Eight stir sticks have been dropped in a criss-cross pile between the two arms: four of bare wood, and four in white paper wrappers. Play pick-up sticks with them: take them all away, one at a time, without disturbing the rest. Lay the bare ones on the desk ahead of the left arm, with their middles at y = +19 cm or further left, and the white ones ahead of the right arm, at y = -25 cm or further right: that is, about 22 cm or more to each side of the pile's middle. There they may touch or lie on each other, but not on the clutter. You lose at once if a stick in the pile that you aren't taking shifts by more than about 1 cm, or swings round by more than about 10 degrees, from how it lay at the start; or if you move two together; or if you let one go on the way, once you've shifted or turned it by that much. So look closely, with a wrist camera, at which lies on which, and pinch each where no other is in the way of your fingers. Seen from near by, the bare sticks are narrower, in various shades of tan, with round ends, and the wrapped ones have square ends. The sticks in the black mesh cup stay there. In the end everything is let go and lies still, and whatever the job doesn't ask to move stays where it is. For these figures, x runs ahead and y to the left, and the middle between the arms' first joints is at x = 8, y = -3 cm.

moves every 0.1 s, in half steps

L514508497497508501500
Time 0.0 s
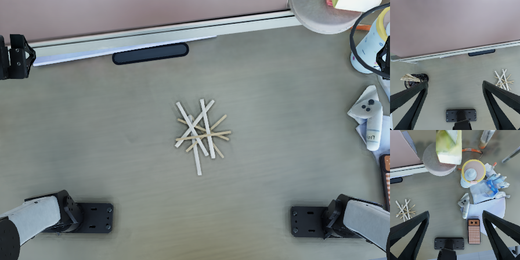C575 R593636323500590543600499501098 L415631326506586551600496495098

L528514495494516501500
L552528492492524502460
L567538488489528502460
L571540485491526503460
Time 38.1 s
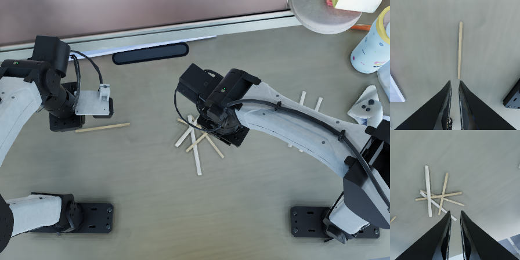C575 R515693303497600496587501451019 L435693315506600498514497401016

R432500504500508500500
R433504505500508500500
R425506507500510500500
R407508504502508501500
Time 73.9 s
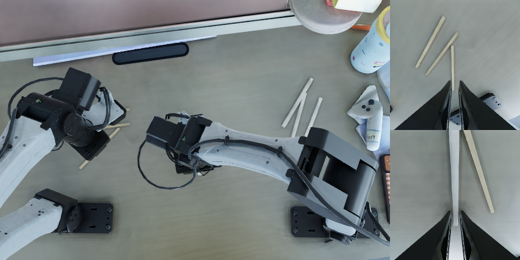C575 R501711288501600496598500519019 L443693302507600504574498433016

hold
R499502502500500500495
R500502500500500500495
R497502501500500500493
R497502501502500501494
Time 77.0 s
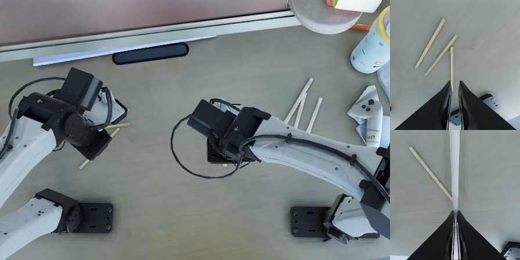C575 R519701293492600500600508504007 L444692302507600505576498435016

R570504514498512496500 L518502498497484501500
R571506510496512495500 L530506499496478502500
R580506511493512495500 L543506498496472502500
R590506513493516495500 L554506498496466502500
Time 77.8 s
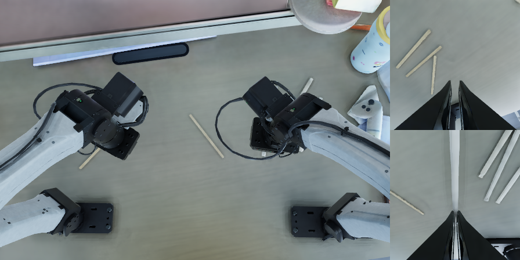C575 R544701299494600499599506487007 L458692300507600503588495452016

R569508506495510497500 L544506506499466504500
R567516505495508497500 L544506506499464504500
R575522508493510495500 L552506506501464503500
R586528508492512494500 L562508506501462503500
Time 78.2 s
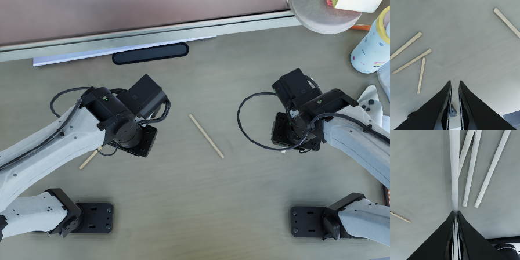C575 R557703301496600498598503478007 L467692300506600503594495466016

R563522507495506497500 L544508506501468503500
R547528503494506498500 L552510506501464506500
R540538505494510498500 L563508507501460506500
R536540500492514497500 L562510506499462504500
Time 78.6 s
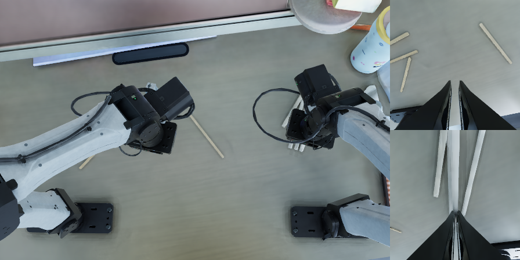C575 R565706303496600498596503473007 L477691300506600504598495481016

R525536493491510496500 L563510504499458504500
R514528490492506497500 L568510503499456504500
R509522494492506497500 L562512501499460504500
R507520493491506499514 L562514501498458506500
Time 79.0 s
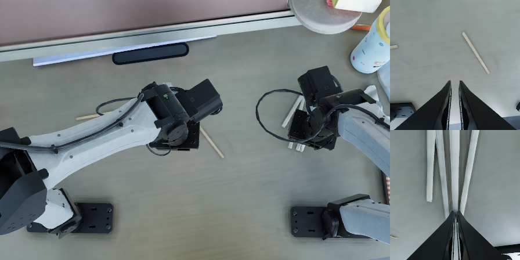C575 R566708303496600497596502471010 L489691300506600505600494499016

R507518493491506499513 L565512501498456506500
R506516495494504498507 L560514500498460506500
R506514495494504498500 L560518500498458506500
R507514493494504498500 L565522501498456506500
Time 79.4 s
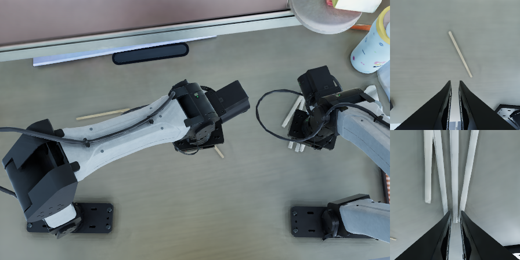C575 R566709302497600496595502470019 L501691299506600505598493518016

R506512492494504498500 L559524499498460506500
R503498495 L548534497498456506500
R501488498 L541542497498452506500
R500466500 L523554499498450506500
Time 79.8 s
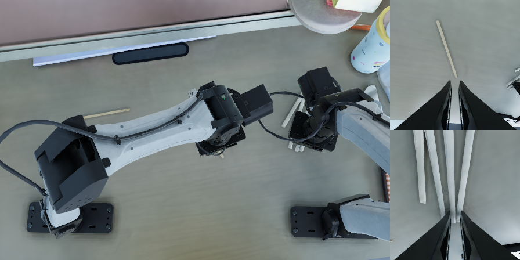C575 R567710300498600492595500470019 L509694298505600505592494538016

R498450506 L504558498497452508500
R495440521509502504500 L494554498498458506500
R492440529514502505521 L486552495497470508500
R494448523511502502521 L478554493497480512500
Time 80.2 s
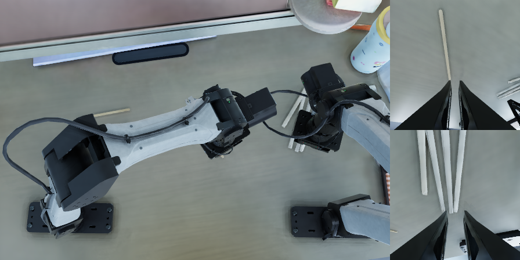C575 R568704300498600490595499469035 L512697298506600506583492555016

R494454520509500501509 L477552491497488512500
R495458518511500502500 L477550491497492512500
R495460518511500502500 L477548491497494512500
R495462518511500502500 L477546491497496512500
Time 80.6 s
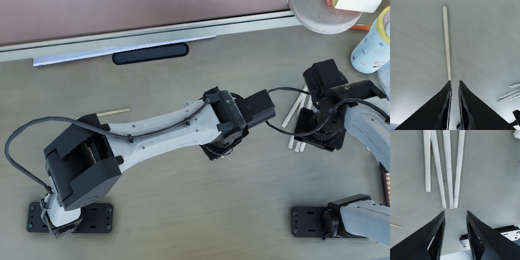C575 R568701300498600490595499469040 L511699297506600506580492559016

R495462518509500504500 L477548491497496512500
R493462517508500503500 L477550491497498512500
R495466518508500503500 L477546491497498512500
R495472518511500502500 L477542491497500512500
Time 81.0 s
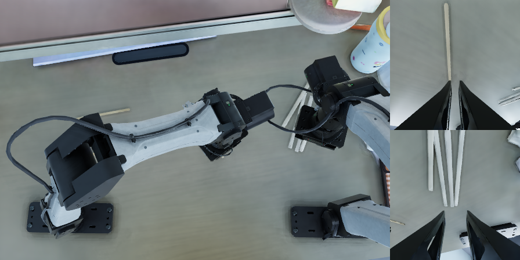C575 R568698300498600491595499469040 L511701297505600506580492560016

R495476514509500501500 L478538493498500511500
R495478514509500501500 L478538493498500511500
R495478514508500503500 L478538493497500512500
R495478514508500503500 L478536493498500511500
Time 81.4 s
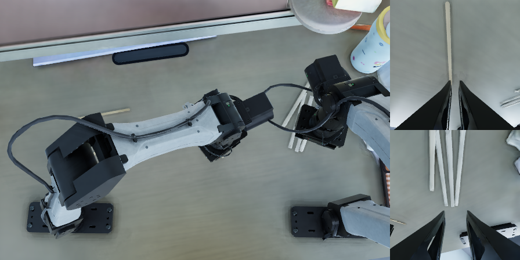C575 R567697301498600492595500469040 L510703297504600505580494560016

R495482511508500503500 L482530495499500509500
R498488506 L488518497500500507500
R499494502 L497506501
hold
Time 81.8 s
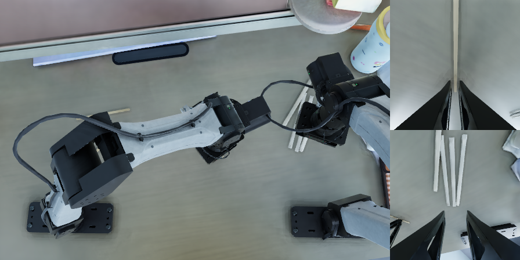C575 R567695302497600494595501469040 L508706296500600504580497560016

hold
hold
hold
hold
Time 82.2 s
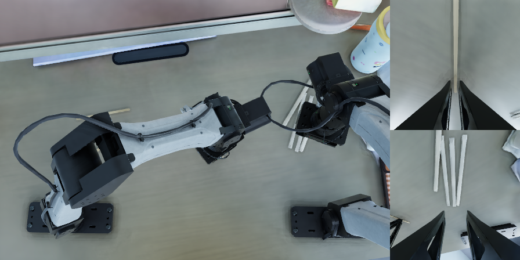C575 R567695302497600495595501469040 L508706296500600505580497560016

hold
L503498502
L503498502
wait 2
L503502499
L503506499
L501508498
L501510498
L499512497
L497510498
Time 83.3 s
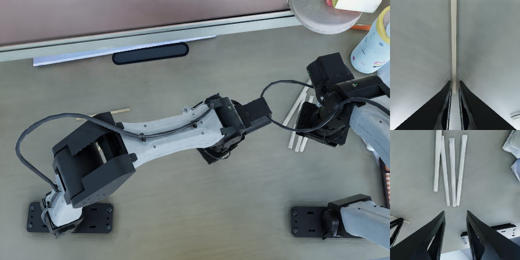C575 R567695302497600495595501469040 L509707296501600505580496560016

L495510497
L493508495
L493508495
L492508497
L492508497
L493508495
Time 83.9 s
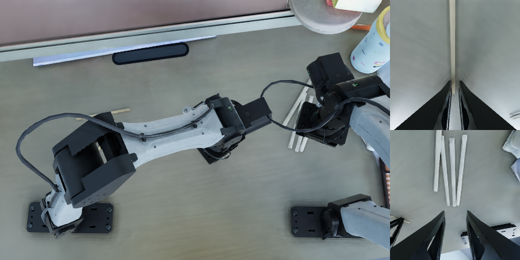C575 R567695302497600495595501469040 L509707296501600505580496560016

L492508497
L495506497
L497504498
hold
